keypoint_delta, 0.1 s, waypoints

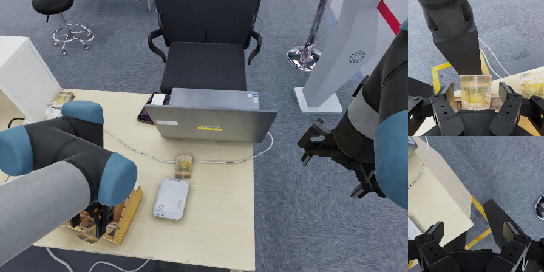R 222 399 198, 1 100 -1, 74 -1 -68, 85. L -287 602 168, -14 81 -56, -93 9 35, 66. Camera 719, -1 81 59, 100 1 0

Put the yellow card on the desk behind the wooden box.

L497520488501499498501499499
